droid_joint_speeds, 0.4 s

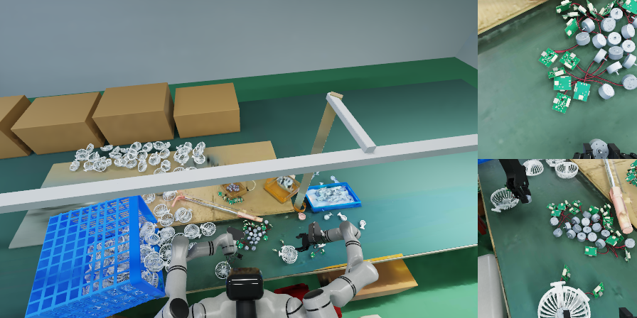R joints 25 76 -103 -43 -77 -79 79, 353 -316 147, 16 56 -82, 96 -28 0, 61. L joints -66 -103 152 79 -57 -65 -56, 325 37 77, 17 -9 -98, -43 -90 1, 23. Camera -86 5 1393, 66 -1 -75, -4 -100 -3

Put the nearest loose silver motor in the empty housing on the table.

[0.00, 0.00, 0.00, 0.00, 0.00, 0.00, 0.00, 0.00, 0.51, 0.42, 0.25, 0.90, 0.44, -0.05, -0.40, 1.00]
